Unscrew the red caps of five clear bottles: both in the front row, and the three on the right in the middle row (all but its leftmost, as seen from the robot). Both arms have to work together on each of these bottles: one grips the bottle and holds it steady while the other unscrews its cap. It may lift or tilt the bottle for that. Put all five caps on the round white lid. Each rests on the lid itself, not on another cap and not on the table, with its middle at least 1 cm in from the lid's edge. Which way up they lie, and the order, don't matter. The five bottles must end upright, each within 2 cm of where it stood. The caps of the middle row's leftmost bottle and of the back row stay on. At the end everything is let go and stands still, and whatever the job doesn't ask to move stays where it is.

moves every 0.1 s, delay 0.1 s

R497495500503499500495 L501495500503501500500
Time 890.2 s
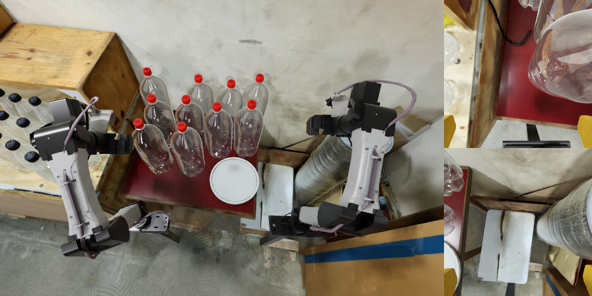C562 R587652350502588548600499497094 L408652333501588547600501497094

R495489500505497500495 L501489501505502499500
R490475501512494500488 L503475502513504499494
R484460501519492501488 L505460503520505499494
R481446500526490501488 L507446504526507499491
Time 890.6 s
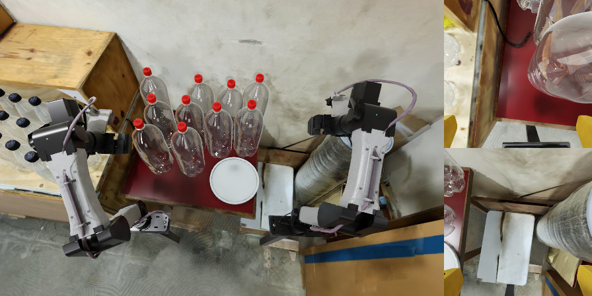C562 R587650350502586551600499499082 L407651334502587550600500496091

R479437498529489502488 L509439504530508499494
R475437498529489503488 L510440505531510498493
R471441497527488503488 L513443506530512498495
R457456496521487504488 L519454508527516497500
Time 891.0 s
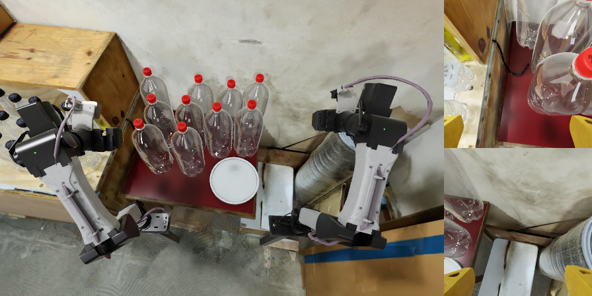C562 R582636351496570572600498507064 L406636334504571570600499494081

R444467494517486504488 L524463510525520497500
R432480492512486505488 L528475511523523495500
R432492491507489505491 L529484511520525493500
R433499493504491504495 L530493511517526491500
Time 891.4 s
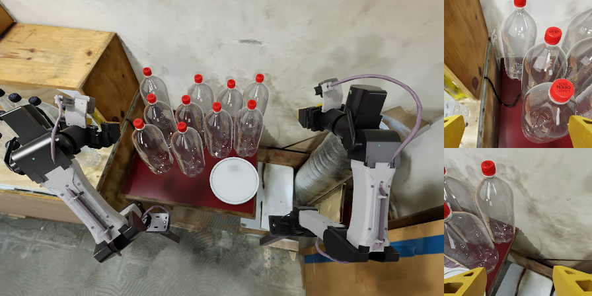C562 R560626350476555580595497530047 L411627338518554582598499479080

R436500496503493504500 L530493510517526490500
R436498496504493504500 L529495509516525490500
R436499498504493504500 L528495508515524490500
R434501499503492503500 L522495506512519491500
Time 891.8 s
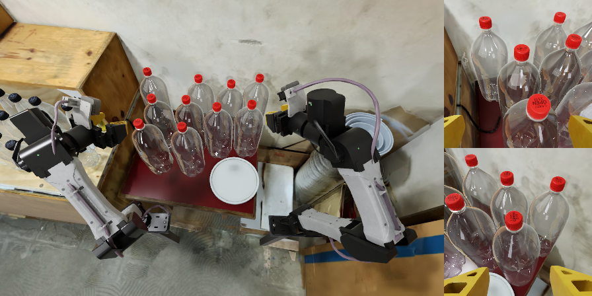C562 R534625347459549576587498549044 L417628342541540582590494458080

R433501499503492503500 L518495503509515493500
R432499498503491503500 L513494501506510495500
R431497497503490504500 L509494500505507497500
R431492496503489505500 L507494500504505498500
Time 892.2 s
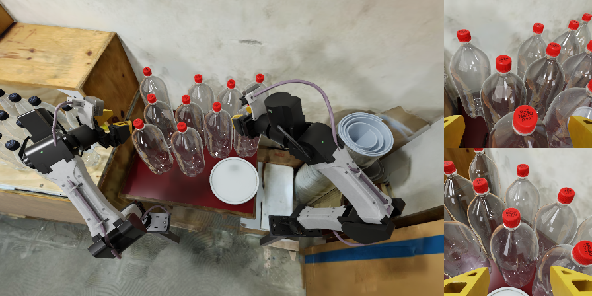C562 R508628346446547570578497562044 L421628343552533579585491447080

R430484495504488507500 L505495500503504499500
R429480494505487508500 L505495500503503499500
R428479493505485509500 L505495500503503499500
R426481492504484508500 L504496499502503499500
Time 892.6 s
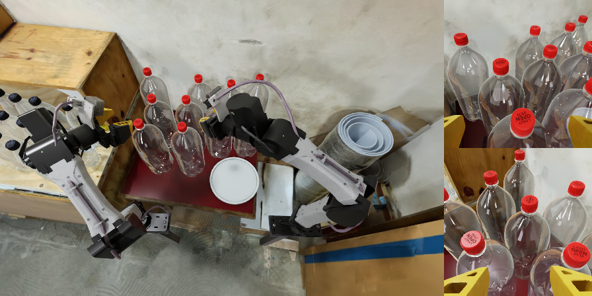C562 R483628345435543563569498573044 L422628344554531578583493445080

R425482490504483507500 L502499500
R426485488503482508500
R430487488503483508500
R442493489503485507500
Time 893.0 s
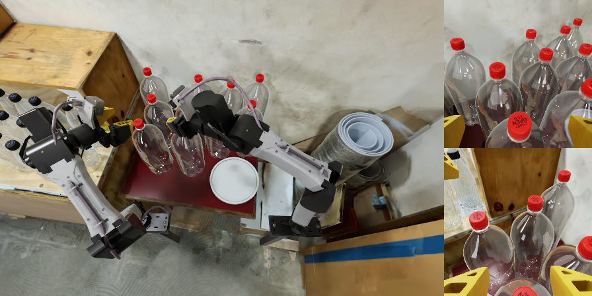C562 R458628344424539552556499583044 L423627343556529578582493444080

R450498490503487507500
R466498491502490506500
R476495492502492505500
R486488493502495505500
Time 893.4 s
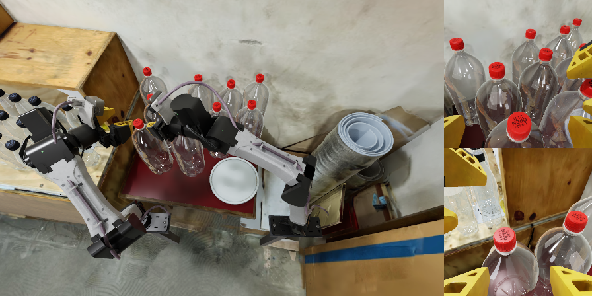C562 R443633343418536544547499588044 L423627343556529577582492443080

R492483494502496505500
R495483494501497505500
R495483495501497505500
R496485495501498504500
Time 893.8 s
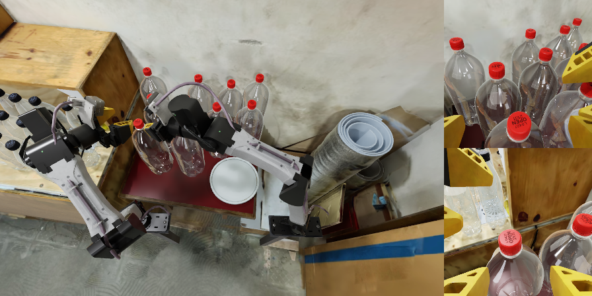C562 R442633343417535543545499589044 L423627343556529577582492443080

R496485496501498504500
R497488496501498503500
R497494497
R498499499
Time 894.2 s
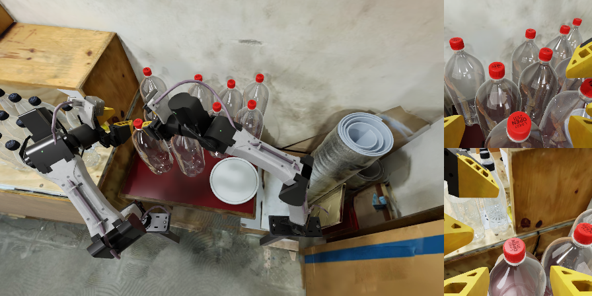C562 R441629342415532542544500590044 L423627343556529577582492443079

hold
hold
hold
hold
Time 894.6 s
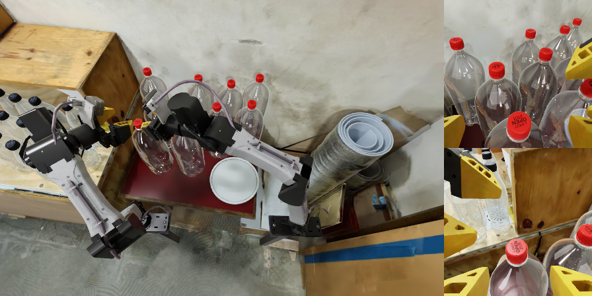C562 R441629342415532541543500590044 L423627343556529577582492443079

L502503502501499497500
L504506504501499495500
L505514506499500491500
L507518505497500488500
L507520506497500487504
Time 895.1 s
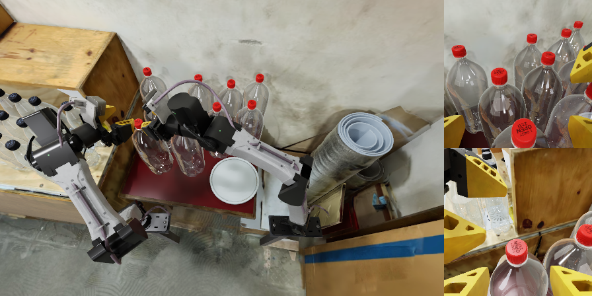C562 R441629342415532541543500590044 L423628346556525579582497443079

L508520506496500487500
L508521505496500486505
L507522506496500487500
L506525506495500487500
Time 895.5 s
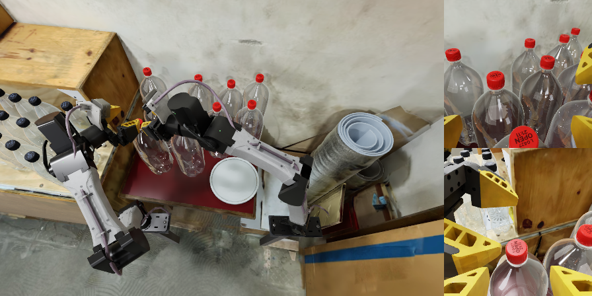C562 R441629342415532541543500590044 L426631348559517579580495441084

L506525507495500487500
R497502502 L504533506495499489500
R493504503 L503540505494499491500
R486510506500501500500 L500546503494498493500
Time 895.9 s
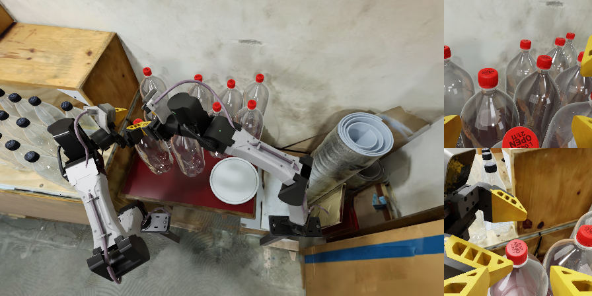C562 R440629342415532541543500590044 L428638350563511577578490438085

R480515508499502499500 L498546503495498495500
R477519509 L498542501496497496500
R477519509 L499536501496497497500
R480518509499502498500 L499527501496498498500
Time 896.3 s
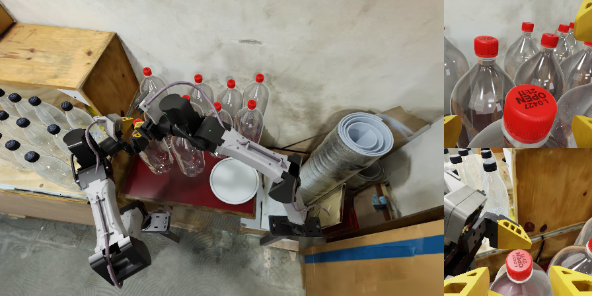C562 R433633344414532540543500590044 L428650351563511577578486438085

R481515509499503499500 L498520501497498498500
R486513508499503499500 L498515501498498499495
R490514507499503498500 L498514501498498499495
R494512506499503498500 L498513501498498499495
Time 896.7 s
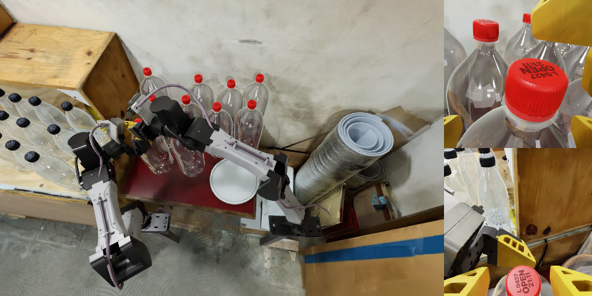C562 R426638347414532541543500590044 L428654350563511577577485439082

R496510505499503499500 L498513501499498499495
R499507504 L498512501499498499495
R500505503 L498510500498498499495
R500505503 L498510500497498498495
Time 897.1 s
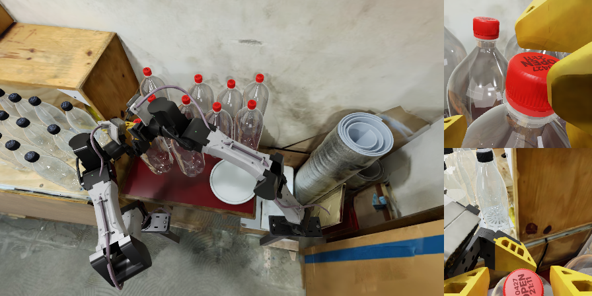C562 R425640347415533541543500590044 L428654351563511577578486439075

R500505503 L498510501497498498495
R500505503 L498510501497498498495
R500505503 L498508501497498498495
R500505502 L498508501497498498495
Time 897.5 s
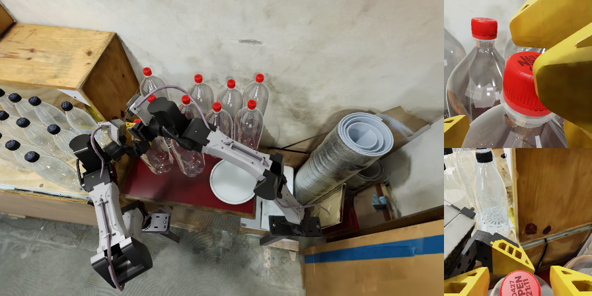C562 R425640348415532541544500590044 L429654350563511577578487439072

R500504501 L499508501497499499508
R500503500 L499507501497499499500
R500502500 L499507501
R500503500 L499506501
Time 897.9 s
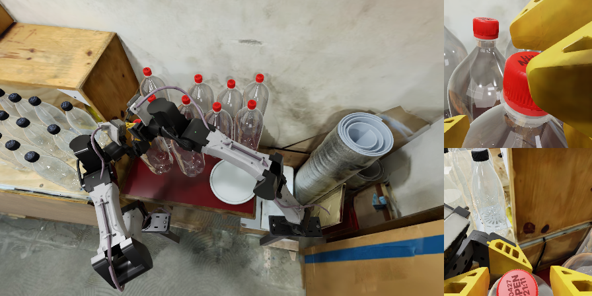C562 R425640348416533543545500589044 L428654350562510578578487439072

R500502500 L500506501
R500502500 L500506501
R500502500 L500506501
R500502500 L500506501
R500502500 L500506501
R500502500 L500506501
R500502500 L500506501
R500502500 L500506501
R500502500 L500506501
R500503500 L500506501
R500504500 L500506501
R500505500500500499495 L500506501
R500502500500499500495 L500506501
R501499500500500500488 L500506501
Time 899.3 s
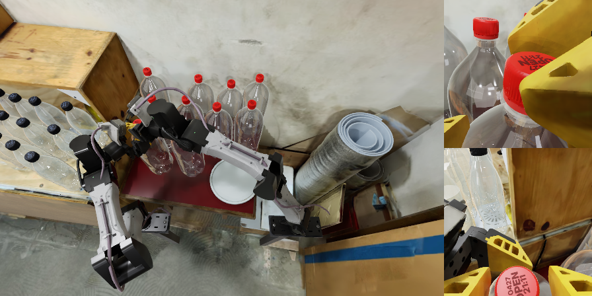C562 R425642348416534543545500589041 L428654350562510578578487439072

R501498499500500500488 L500506501
R501498499500499501488 L500506501
R501498500500500501489 L500506501
R502497501500498500494 L500506501
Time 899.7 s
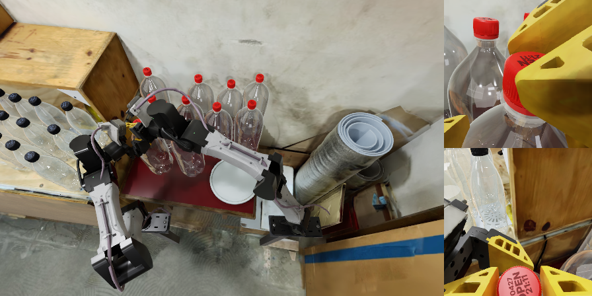C562 R425642348416534542545500589029 L428654350562510578579486440072

R503496502500496500494 L500505500
R502495500500492500494 L500506500
R501495497501487500504 L500505500
R501495496501483500500 L500505500
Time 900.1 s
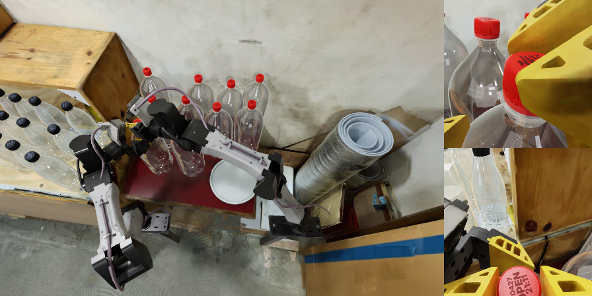C562 R425642348415533540543501590029 L428654350562511578579486440072

R501495496501481500500 L500505500
R501495497501481500500 L500505500
R500495498501482501500 L500506501
R500495499501485501500 L500506501
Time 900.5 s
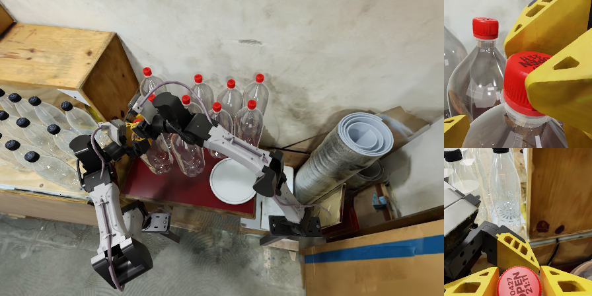C562 R425642347410534526528501596029 L428654350562510578578487439072

R501495500501489501500 L500506501
R501494501501493501517 L500506501
R501493501501496501517 L500505501
R500492500501499502511 L500506501
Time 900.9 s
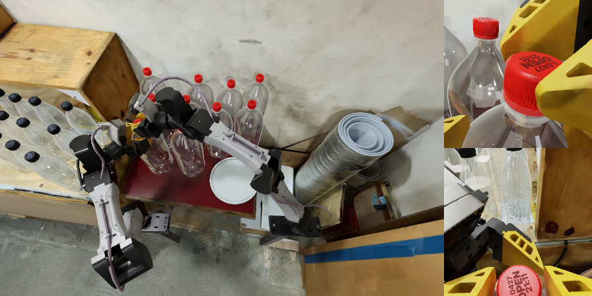C562 R425643347408535517519502598040 L428654350562510578578487439072

R499490498502500502500 L500506501
R500488499502505502500 L500506501
R501487501502509502500 L500506501
R502487502502514502500 L500506501
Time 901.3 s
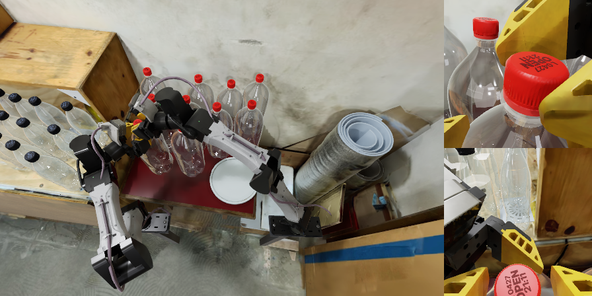C562 R425643348408536519520501598045 L428654350562510578578487439072

R503486500502516502500 L500506501
R506484500501516502500 L500506501
R507483498501515502500 L500505501
R506483497501511503500 L500505501
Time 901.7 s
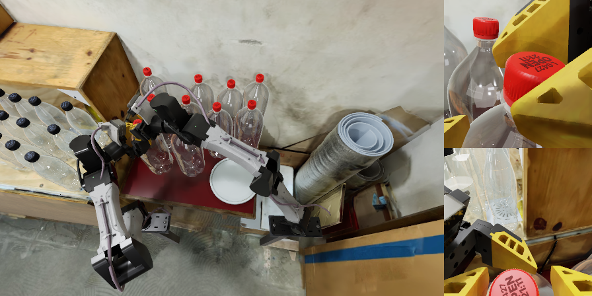C562 R424644349412536531534500594045 L428654350562510578578487439072

R505484496501507503500 L500505501
R505484495501503503500 L500505501
R505484494501502502500 L500506501
R505484494 L500506501
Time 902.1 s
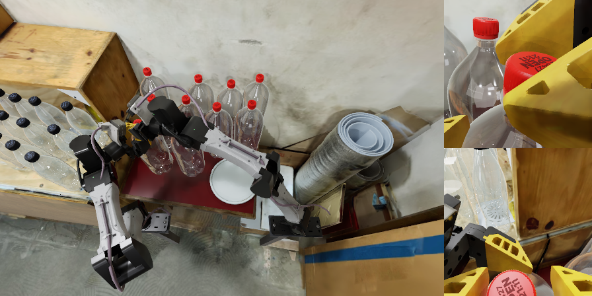C562 R424644349415536538541501591045 L428654350562510578578487439072

R505484493 L500505501
R504484494 L500506501
R504486495 L500505501
R504488499 L499505501
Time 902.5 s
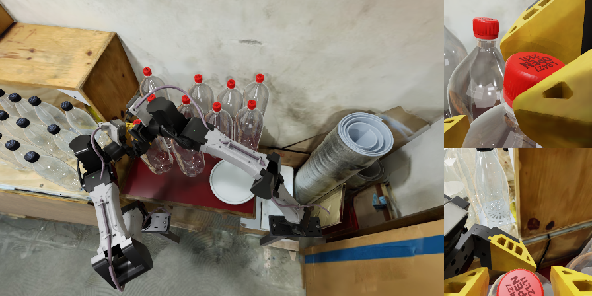C562 R424643348415536538541500591045 L428654350562510578578487439072

R504490502 L500505501
R503493503 L500505501
R502496503 L500505501
R501498503 L499506501
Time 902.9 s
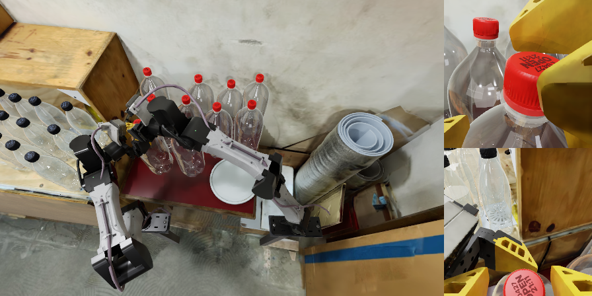C562 R425640347414534538541500591045 L428654350562510578578487439072

R501498502 L500505501
R500498501 L500505501
L500505501
R500498500 L500506501
R500498501 L499505501
R500498500 L500506501
R500498500 L500505501
L500506501
L500505501
L500506501
L500505501
L500506501
L500505501
L500505501
L500505501
R500500500 L500506501
R500502500 L500505501
R500503500500499501494 L500506501
R500506500500499500494 L500505501
R500509499499499499488 L500506501
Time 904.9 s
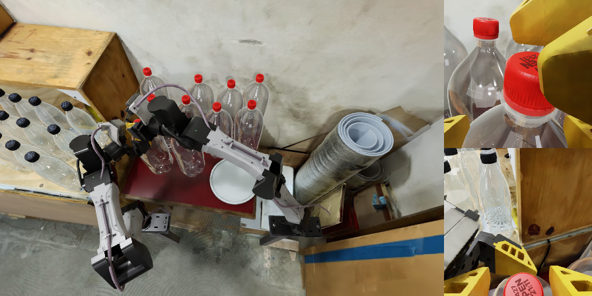C562 R425639347414532539541500591041 L428654350562510578578487439072

R500512499499499497488 L500506501
R499515499498499497488 L500506501
R498515499498499497489 L500506501
R500516501499498497493 L500506501
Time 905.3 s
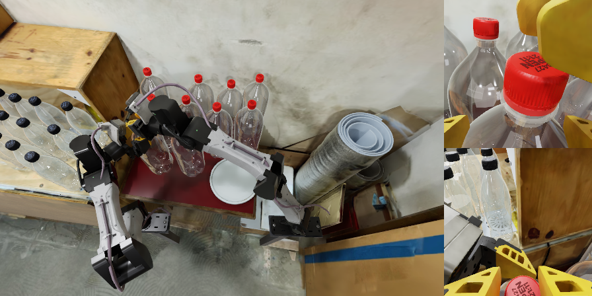C562 R425637347413531539541500591024 L428654350562510578578486439072

R501513504499497497500 L500506501
R501510504500493498500 L500506501
R501505503500489499500 L500506501
R500506501501486498500 L500506501
